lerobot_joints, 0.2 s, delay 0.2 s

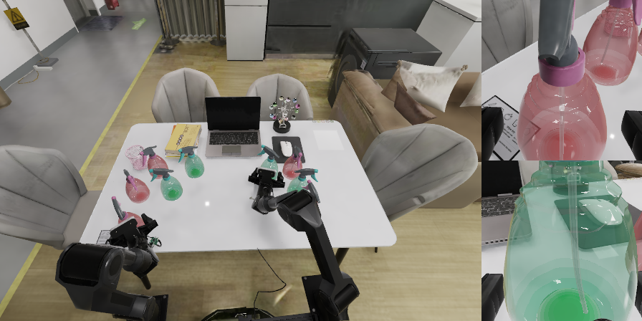R joints 29 134 -71 57 -61 -22, 520 -160 40, 93 -27 -24, -28 -96 0, 89. L joints -11 94 -9 -47 -57 6, 265 388 88, 75 55 -38, 57 -82 -5, 89. Camera -115 0 864, 66 -3 -75, -5 -100 0
{"right_j1.pos": 29.0, "right_j2.pos": 134.4, "right_j3.pos": -71.0, "right_j4.pos": 56.7, "right_j5.pos": -60.7, "right_j6.pos": -21.8, "right_grip.pos": 99, "left_j1.pos": -11.4, "left_j2.pos": 93.7, "left_j3.pos": -9.4, "left_j4.pos": -46.8, "left_j5.pos": -56.9, "left_j6.pos": 5.5, "left_grip.pos": 99}

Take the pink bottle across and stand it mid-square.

{"right_j1.pos": 31.8, "right_j2.pos": 129.4, "right_j3.pos": -65.8, "right_j4.pos": 59.4, "right_j5.pos": -63.1, "right_j6.pos": -22.4, "right_grip.pos": 100, "left_j1.pos": -5.4, "left_j2.pos": 101.3, "left_j3.pos": -11.5, "left_j4.pos": -38.9, "left_j5.pos": -63.1, "left_j6.pos": -2.1, "left_grip.pos": 100}
